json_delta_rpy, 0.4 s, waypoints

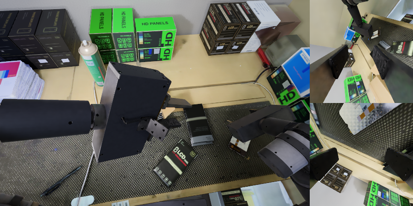R 535 -279 100, 47 -19 -86, -31 88 -36, 86. L 457 23 342, 22 -84 -50, -52 33 -79, 43. Camera 334 91 630, 46 -6 -89, -5 -100 4

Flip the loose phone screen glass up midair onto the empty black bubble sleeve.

{"right": {"position": {"x": -7.5, "y": -47.0, "z": -28.7}, "rotation": {"roll": 11.5, "pitch": 13.3, "yaw": -30.1}}, "left": {"position": {"x": 0.4, "y": -0.6, "z": -2.5}, "rotation": {"roll": 0.1, "pitch": 0.1, "yaw": -0.1}, "grip": 0.48}}
